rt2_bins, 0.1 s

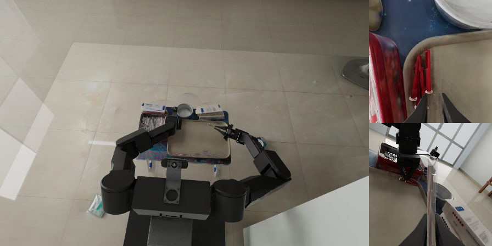R 493 -205 120, 37 93 -5, 83 -31 47, 9. L 536 56 31, 34 -2 -94, -6 -100 0, 15. Camera -180 -43 1248, 52 2 -85, 7 -100 1

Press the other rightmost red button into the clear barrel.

0 128 128 128 128 128 128 243 128 128 126 128 129 127 214
